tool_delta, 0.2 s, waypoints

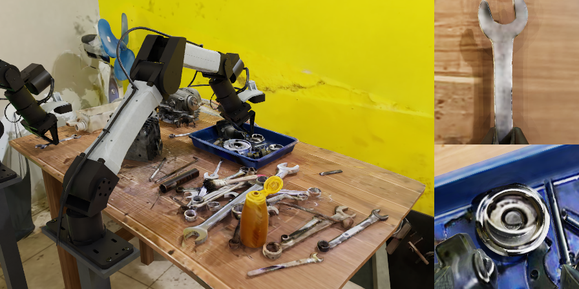R 87 405 1088, 44 86 26, 48 2 -88, 63. L -492 434 1049, 28 90 33, 79 -2 -62, 10. Camera 463, 0 39 92, 100 -1 0

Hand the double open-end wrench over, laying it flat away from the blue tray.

R514505494495506502501 L493496507501496503490
